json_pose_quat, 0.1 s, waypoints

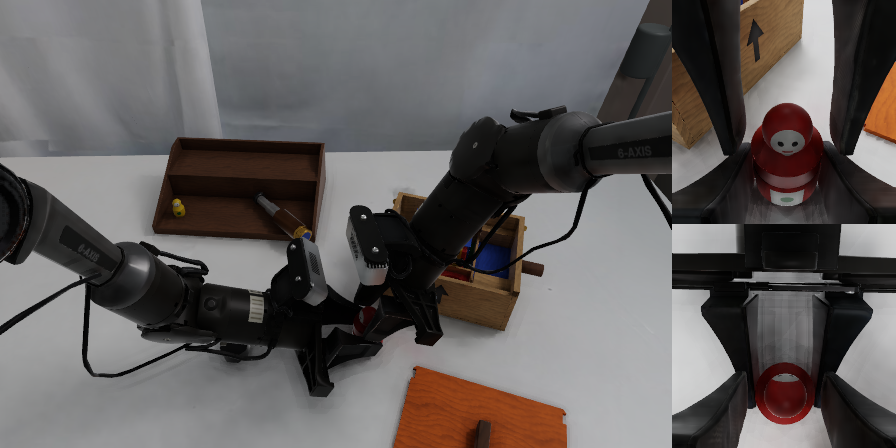R 333 -42 55, -10 48 -87, 98 19 -1, 41. L 333 -36 22, 17 -88 -44, -98 -19 1, 37. Camera 16 -10 485, 74 1 -67, 1 -100 -1
{"right": {"position": [0.333, -0.042, 0.055], "rotation": [0.198, -0.616, -0.747, -0.155], "gripper": 0.041}, "left": {"position": [0.333, -0.036, 0.022], "rotation": [0.338, 0.658, -0.538, 0.404], "gripper": 0.037}}

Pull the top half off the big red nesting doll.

{"right": {"position": [0.333, -0.041, 0.058], "rotation": [0.198, -0.612, -0.749, -0.158], "gripper": 0.000}, "left": {"position": [0.332, -0.035, 0.020], "rotation": [0.336, 0.659, -0.541, 0.401], "gripper": 0.000}}
